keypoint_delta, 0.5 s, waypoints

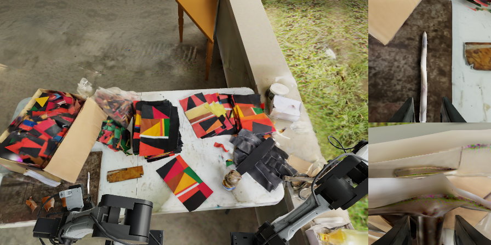R 576 932 345, -16 99 0, -2 -1 -100, 40. L -375 902 267, -15 60 79, 98 -4 21, 25. Camera 970, 0 83 56, 100 0 0

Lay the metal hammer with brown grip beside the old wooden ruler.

R498508500502501503500500494 L498490500493499500502497502
